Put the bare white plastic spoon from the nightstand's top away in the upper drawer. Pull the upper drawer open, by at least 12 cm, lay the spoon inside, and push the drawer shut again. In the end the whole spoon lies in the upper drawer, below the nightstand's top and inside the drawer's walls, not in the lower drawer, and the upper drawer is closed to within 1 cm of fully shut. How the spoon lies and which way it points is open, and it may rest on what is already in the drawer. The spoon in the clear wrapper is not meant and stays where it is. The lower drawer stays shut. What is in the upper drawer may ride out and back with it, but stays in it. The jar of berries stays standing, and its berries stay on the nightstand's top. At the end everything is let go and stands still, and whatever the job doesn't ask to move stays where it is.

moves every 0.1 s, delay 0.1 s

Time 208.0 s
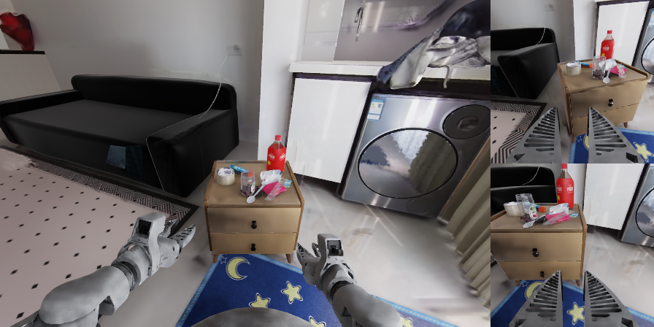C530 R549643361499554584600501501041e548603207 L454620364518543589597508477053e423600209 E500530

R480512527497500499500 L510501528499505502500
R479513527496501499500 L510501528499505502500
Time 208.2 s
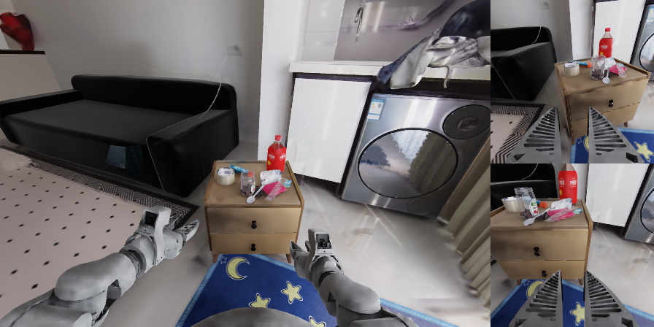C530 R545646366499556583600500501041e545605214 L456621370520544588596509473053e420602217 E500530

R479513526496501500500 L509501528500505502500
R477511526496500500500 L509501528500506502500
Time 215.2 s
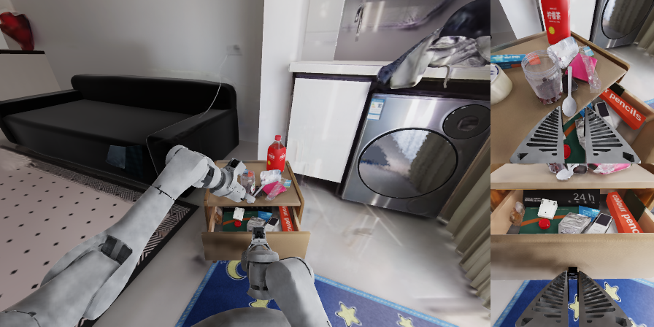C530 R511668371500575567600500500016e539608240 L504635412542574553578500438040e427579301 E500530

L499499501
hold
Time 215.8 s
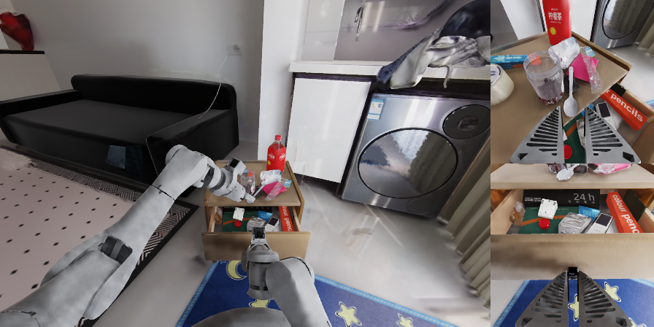C530 R511668371500575566600500500016e539608240 L504635413542574553578500438040e427579301 E500530

L500504504
L502503504
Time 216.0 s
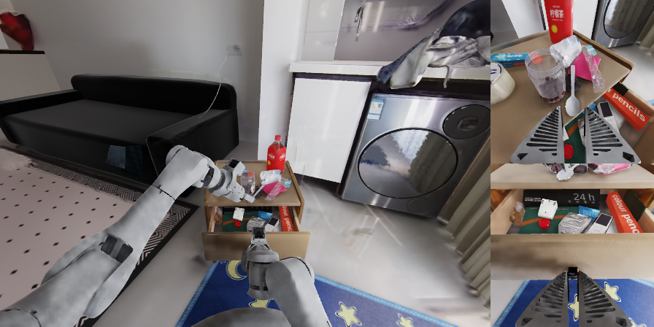C530 R511668371500575566600500500016e539608240 L503636414541574553579500439040e427579301 E500530

L503504503
L503503502
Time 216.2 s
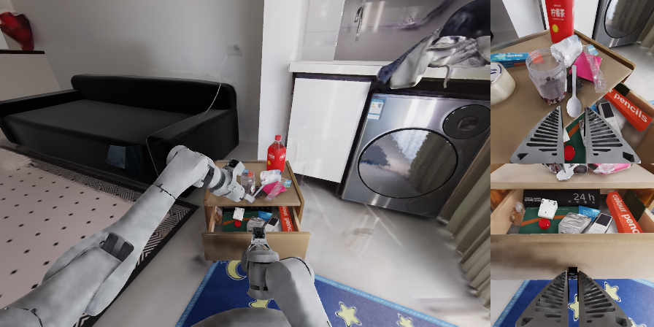C530 R511668371500575566600500500016e539608240 L503637414541574553579500438040e427578302 E500530

L504502502
L505503503e498494503
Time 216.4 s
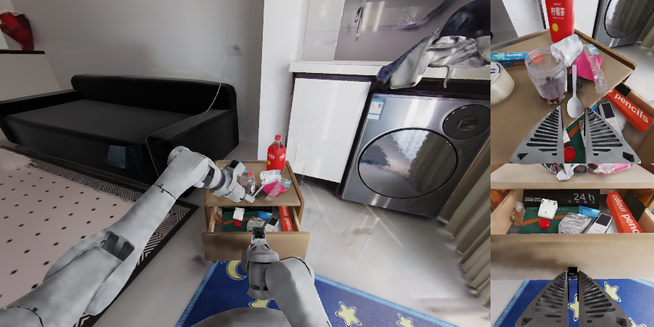C530 R511668371500575566600500500016e539608240 L503638415541574553579500438040e427578302 E500530

L505503503e498494504
L501501506
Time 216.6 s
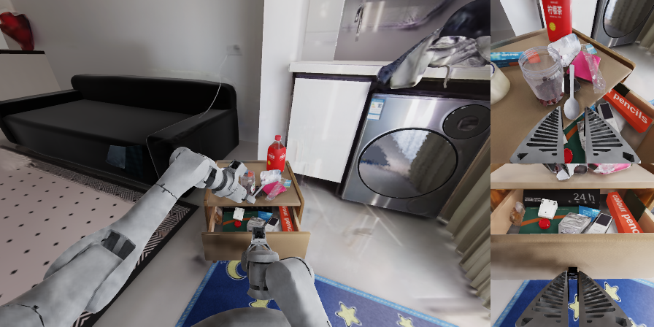C530 R511668371500575566600500500016e539608240 L504639415542574553579500438040e427577303 E500530

L503502504
L505503503
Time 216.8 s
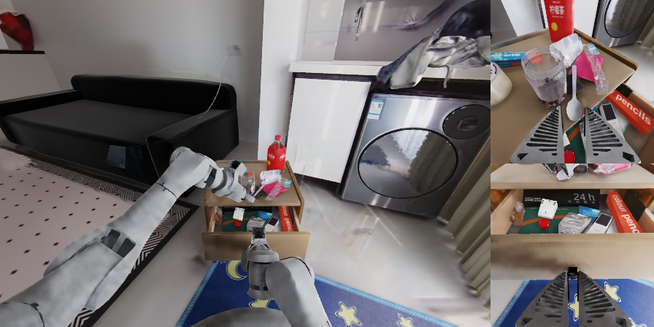C530 R511668371500575566600500500016e539608240 L505639416541574553579500438040e427576303 E500530

L504503503
L504503503
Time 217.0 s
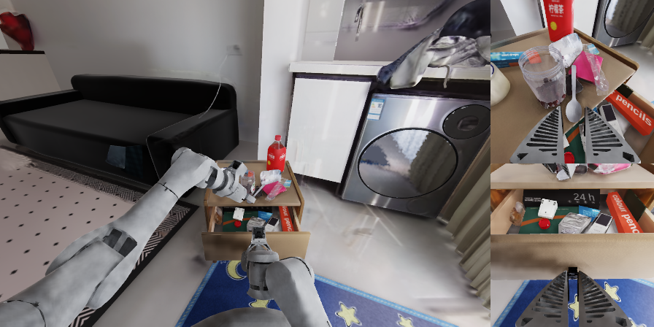C530 R511668371500575566600500500016e539608240 L505640417542574553579500438040e428576304 E500530

L504503503
L502503502
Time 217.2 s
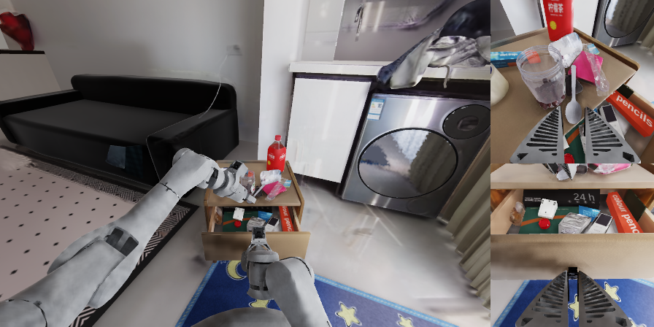C530 R511668371500575566600500500016e539608240 L506641417542574552579500438040e429576304 E500530

L501503501e497496501
L501503500e496496501
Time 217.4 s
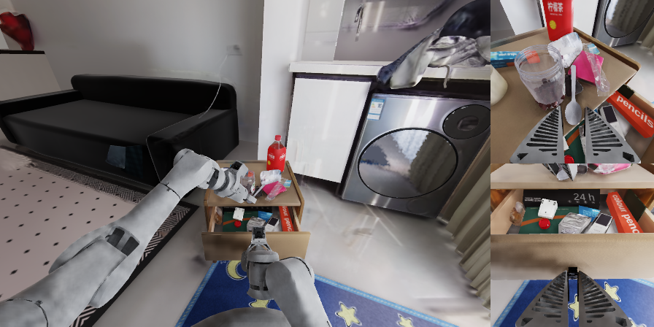C530 R511668371500575566600500500016e539608240 L506641417542574553578500438040e428576304 E500530

L500500500
L500500500
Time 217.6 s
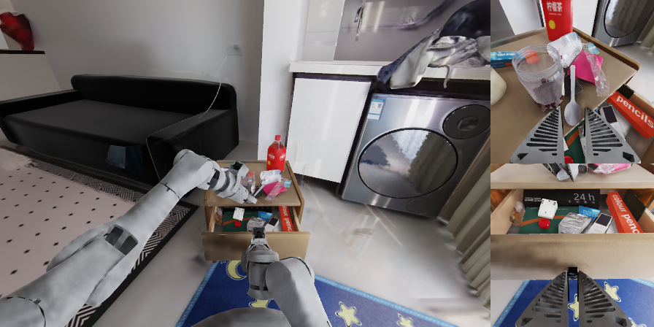C530 R511668371500575566600500500016e539608240 L506641418542574553579500438040e428575304 E500530

hold
hold
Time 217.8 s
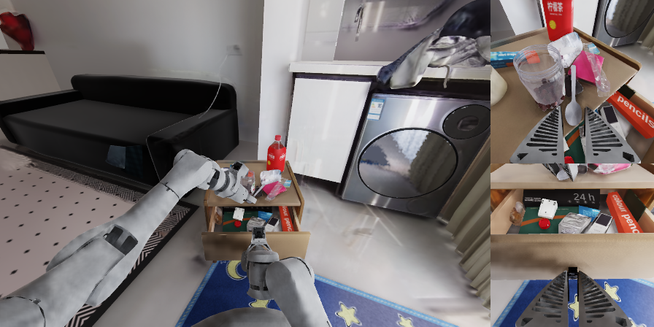C530 R511668371500575566600500500016e539608240 L506641418542574553579500438040e428575304 E500530

L501501499500500500460
L501500499500500500460
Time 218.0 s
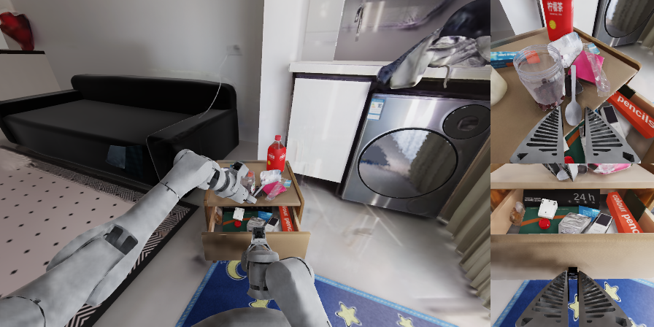C530 R511668371500575566600500500016e539608240 L506641418542574553579500438028e428575305 E500530

L501500499500500500474
L501500499500500500474
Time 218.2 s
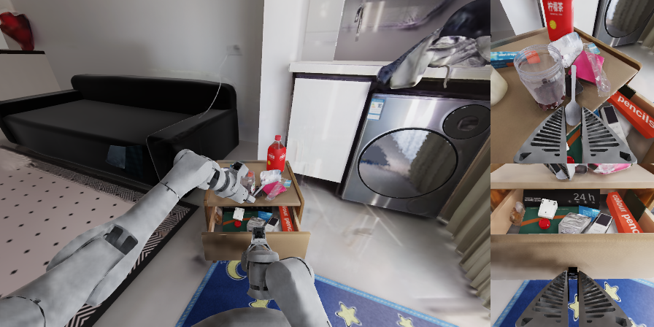C530 R511668371500575566600500500016e539608240 L506641418541574553579500438028e428575304 E500530

L501500499500500500474
L500495499
L499490498
